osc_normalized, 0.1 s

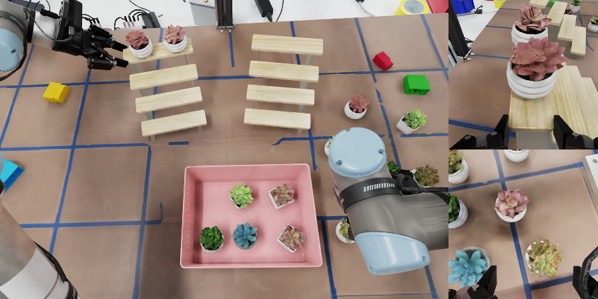R 299 -297 118, -10 -33 -94, -97 24 2, 84. L 744 283 177, 13 -76 -64, -98 -17 0, 51. Camera 165 -18 802, 41 3 -91, -1 -100 -4

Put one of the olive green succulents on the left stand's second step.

[-0.013, -0.005, -0.005, -0.004, 0.000, -0.009, -0.92, 0.000, 0.000, 0.000, 0.000, 0.000, 0.000, 0.74]
